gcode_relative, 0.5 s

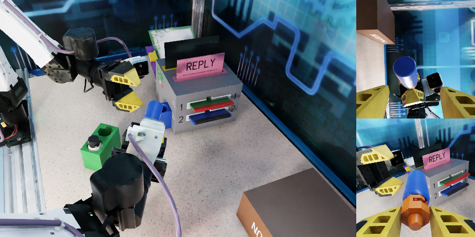R 290 -102 222, 51 86 -1, 85 -50 -18, 27. L 307 16 236, 44 -90 4, -4 2 100, 53. Camera 160 -514 658, 32 67 -67, 91 -41 3

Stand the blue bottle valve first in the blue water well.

T1 G91 G1 X0.2 Y-0.5 Z-0.3 A0.0 B0.2 C-0.2 S0.0
T2 G91 G1 X-0.1 Y0.2 Z-0.3 A0.3 B0.2 C-0.3 S54.4
